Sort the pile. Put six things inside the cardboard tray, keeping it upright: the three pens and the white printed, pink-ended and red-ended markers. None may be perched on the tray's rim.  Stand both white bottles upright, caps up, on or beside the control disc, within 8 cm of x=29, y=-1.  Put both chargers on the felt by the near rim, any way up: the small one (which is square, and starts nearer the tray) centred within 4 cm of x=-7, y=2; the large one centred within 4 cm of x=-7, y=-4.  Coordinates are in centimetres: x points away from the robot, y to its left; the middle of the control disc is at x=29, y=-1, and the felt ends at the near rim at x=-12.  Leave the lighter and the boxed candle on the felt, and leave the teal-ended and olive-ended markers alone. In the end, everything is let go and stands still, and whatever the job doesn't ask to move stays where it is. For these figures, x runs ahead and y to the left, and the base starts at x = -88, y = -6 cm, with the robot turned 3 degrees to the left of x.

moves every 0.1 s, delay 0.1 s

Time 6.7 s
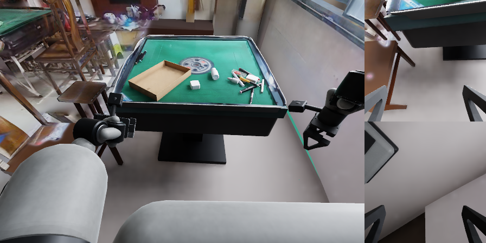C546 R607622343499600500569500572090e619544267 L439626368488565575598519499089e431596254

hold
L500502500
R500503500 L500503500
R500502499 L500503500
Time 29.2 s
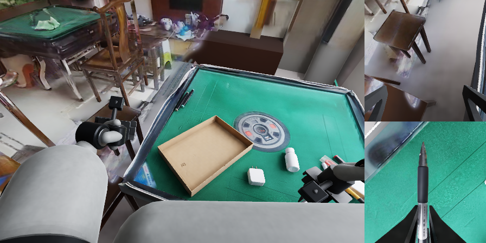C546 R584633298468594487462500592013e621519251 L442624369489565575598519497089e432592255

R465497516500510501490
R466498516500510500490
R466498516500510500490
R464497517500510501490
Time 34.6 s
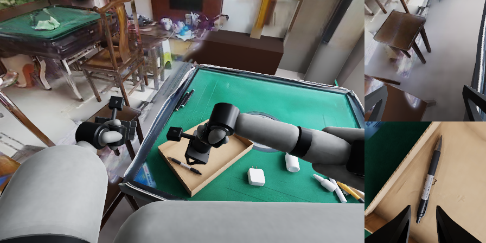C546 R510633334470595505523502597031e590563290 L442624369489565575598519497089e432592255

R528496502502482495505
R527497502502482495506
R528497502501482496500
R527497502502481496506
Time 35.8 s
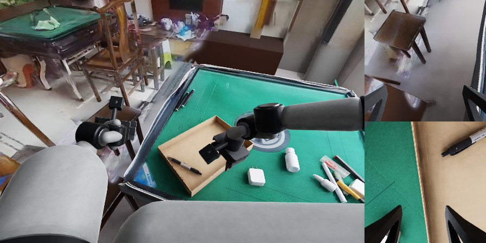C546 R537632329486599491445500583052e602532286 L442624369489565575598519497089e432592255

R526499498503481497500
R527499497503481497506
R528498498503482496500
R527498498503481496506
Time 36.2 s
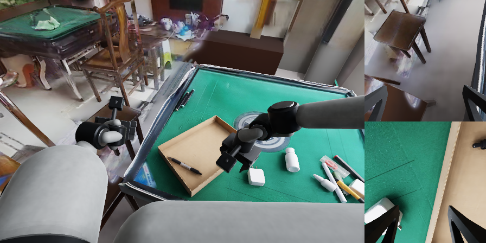C546 R546632328492599492424499565059e604528283 L442624369489565575598519497089e432592255

R526499498503481497505
R525499498504481498507
R525499498504481498500
R525499498504481498506
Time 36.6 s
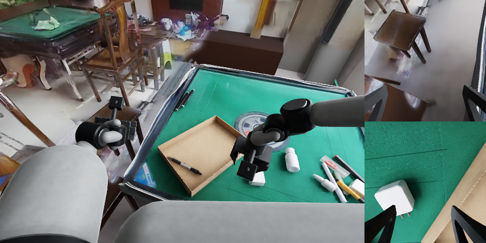C546 R555632325497600494409500542066e605524280 L442624369489565575598519497089e432592255

R523499499504483499500e507496491
R516499500503489499500e506499493
R511503500502492500500
R507506498501492501500
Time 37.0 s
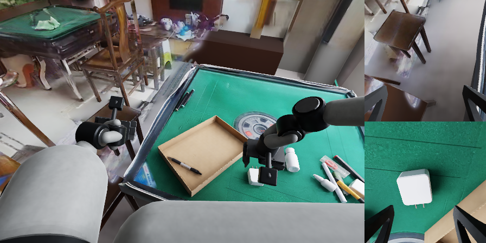C546 R562632325500600498403500525069e607523278 L442624369489565575598519497089e432592255

R508507498501493500500
R508506499502494499500
R506505499501494500500
R504504497500496500500
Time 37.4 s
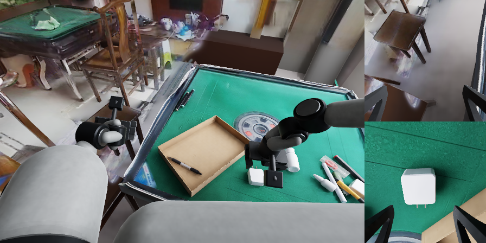C546 R564633325500600500401500517069e607524278 L442624369489565575598519497089e432592255

R502506498
R500507499
R500508498
R500505499
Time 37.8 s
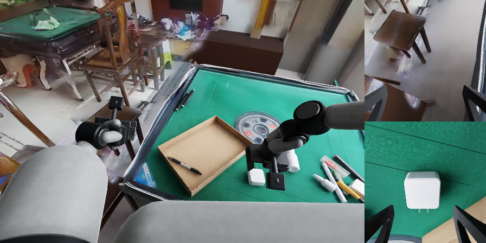C546 R565636325500600500401500515069e607524278 L442624369489565575598519497089e432592255

R500503500
hold
hold
hold
hold
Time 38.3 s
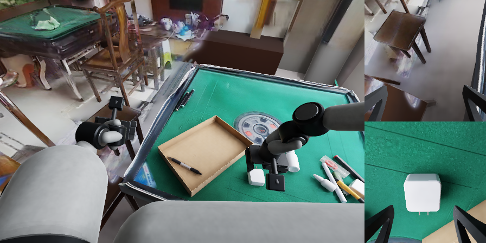C546 R565636325500600500401500515069e607525279 L442624369489565575598519497089e432592255

hold
hold
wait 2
R500511499501498501500
R501524497501496501500
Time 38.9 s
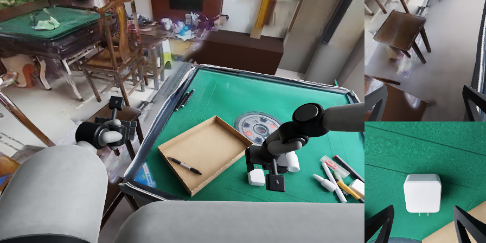C546 R565637325499600501401499514069e606527279 L442624369489565575598519497089e432592255

R501526495499497500500
R499520495
R498510499
R499505500
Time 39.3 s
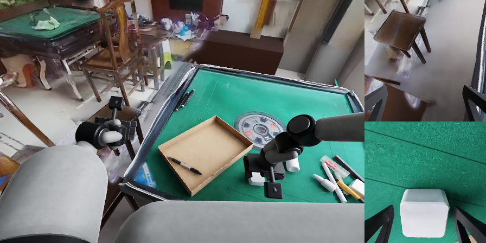C546 R566646324500600500401500511069e606531281 L442624369489565575598519497089e432592255

R500501500500500500460
R500500501500500501460
R500499501500500500460
R501499500500500500460
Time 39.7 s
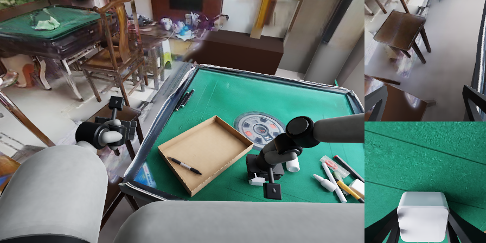C546 R565647324499600500401499511048e606532281 L442624369489565575598519497089e432592255

R501499500500500500460
R501499500500500500460
R501494500
R500489500
R500481500
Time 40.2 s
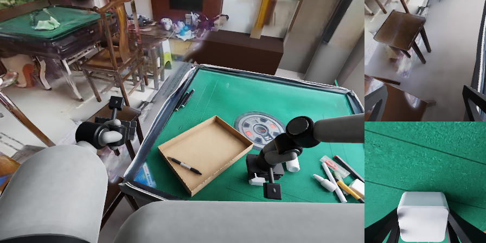C546 R566646324499600501401499511048e606530281 L442624369489565575598519497089e432592255

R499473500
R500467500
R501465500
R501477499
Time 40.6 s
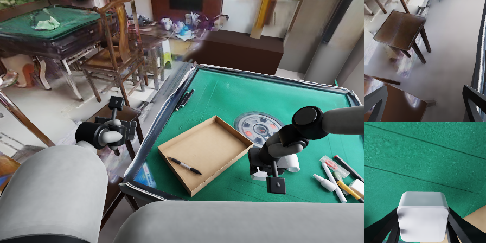C546 R565635324498600501401498511048e607525278 L442624369489565575598519497089e432592255

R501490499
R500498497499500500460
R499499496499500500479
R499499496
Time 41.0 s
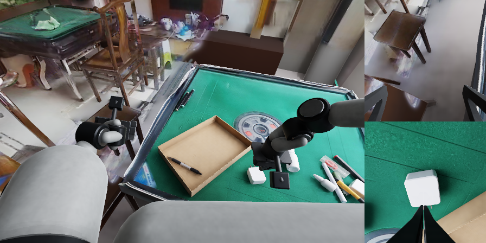C546 R566633325499600502401499511000e607522277 L442624369489565575598519497089e432592255

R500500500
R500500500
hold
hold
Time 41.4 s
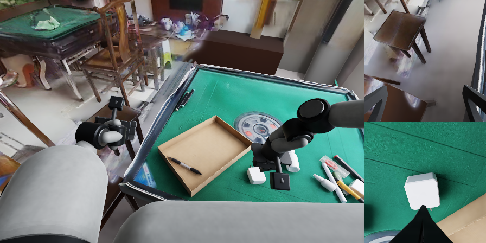C546 R566633324499600501401499511000e607523277 L442624369489565575598519497089e432592255

hold
R500501502501498500517
R500503501500495500517
R501505502500492500537
R500505503500491500524
R500505503501492500534
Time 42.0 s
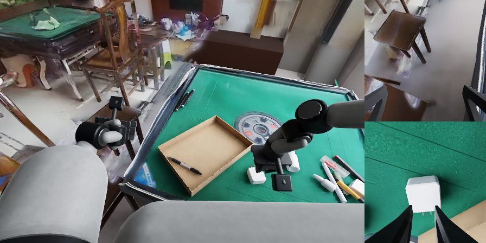C546 R566635324500600500400500503038e607524278 L442624369489565575598519497089e432592255

R499504503501492500522
R500504503500493500524
R500503503500495500513
R499501503500497501508
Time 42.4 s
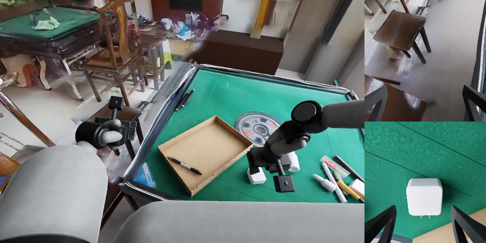C546 R566637324500600500400500494070e606525280 L442624369489565575598519497089e432592255

R499500502
R500499503
R500499503
R500499503
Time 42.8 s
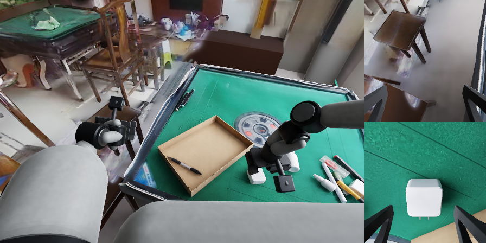C546 R566637324500600500400499494071e606525280 L442624369489565575598519497089e432592255

R500499503
R500499502
hold
hold
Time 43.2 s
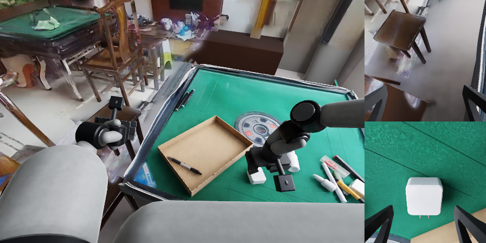C546 R566637325499600500400499493071e605526281 L442624369489565575598519497089e432592255

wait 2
R499511501501499499500
R500524502
R498525500
R498519499
R498510501
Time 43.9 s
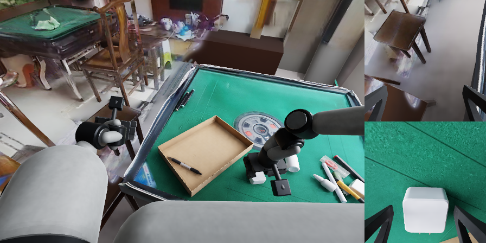C546 R566645324500600500400500491071e604530283 L442624369489565575598519497089e432592255

R499505503
R499501502500500500460
R500500502500500500460
R500499502500500500460
